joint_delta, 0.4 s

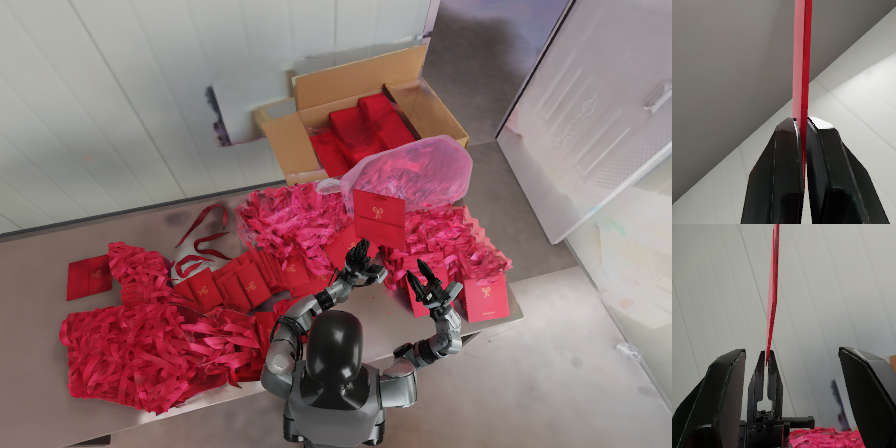R joints -44 -13 -62 -32 53 71 50, 285 -173 316, 61 60 52, 79 -55 -29, 45. L joints -75 8 -57 36 38 20 73, 352 -44 316, 29 -17 94, 80 -49 -34, 3. Camera -105 12 1186, 50 3 -87, 9 -100 2

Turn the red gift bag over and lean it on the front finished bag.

R466541534499496478485499 L501451516518501543532497
